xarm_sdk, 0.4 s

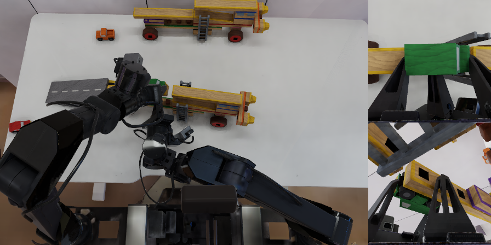R 352 104 120, 100 0 -1, 0 49 -87, 0. L 364 114 164, 58 -34 -74, -13 -94 33, 62. Camera -1 33 954, 32 0 -95, 0 -100 0
right.set_servo_cartesian([352.5, 104.2, 119.8, -90.4, 29.4, -90.4])
right.set_gripper_position(0)
left.set_servo_cartesian([363.8, 114.4, 163.6, 156.0, -36.3, 6.7])
left.set_gripper_position(544)

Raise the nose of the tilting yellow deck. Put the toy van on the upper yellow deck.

right.set_servo_cartesian([352.5, 104.3, 119.9, -90.4, 29.4, -90.5])
left.set_servo_cartesian([361.6, 95.0, 168.6, 155.8, -35.8, 6.7])
left.set_gripper_position(184)
